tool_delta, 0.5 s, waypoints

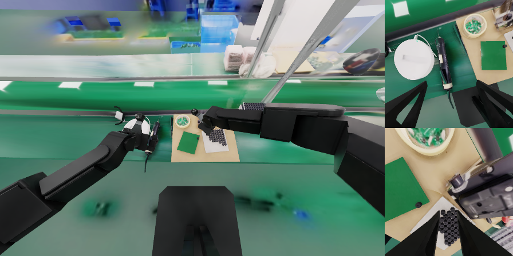R 76 584 331, -4 98 17, 63 -11 77, 33. L -212 506 237, 13 87 47, 96 0 -27, 99. Base. Camera 632, 0 87 50, 100 0 0

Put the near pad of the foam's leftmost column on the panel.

R500499503500500500501 L500500500500500500501 B500500500
